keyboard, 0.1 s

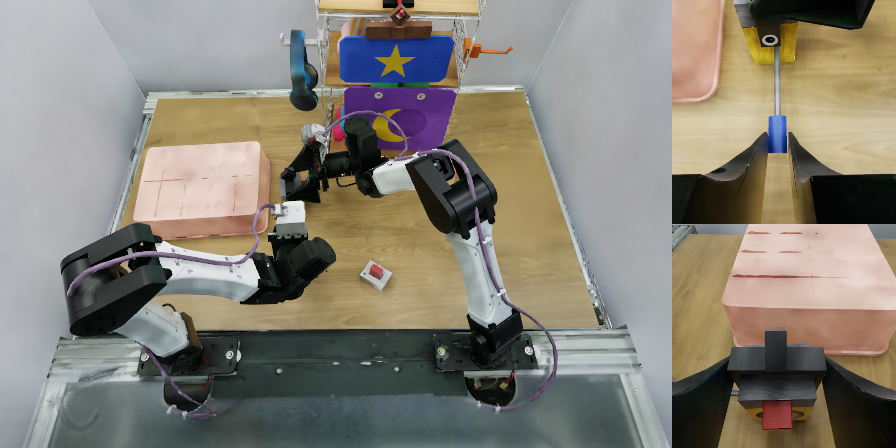R -124 763 540, -99 10 -10, -10 3 99, 72. L -111 805 408, -5 44 90, 100 0 5, 16. Camera 861, -2 87 49, 100 2 0

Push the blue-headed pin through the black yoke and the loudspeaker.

R> x41 L> x16
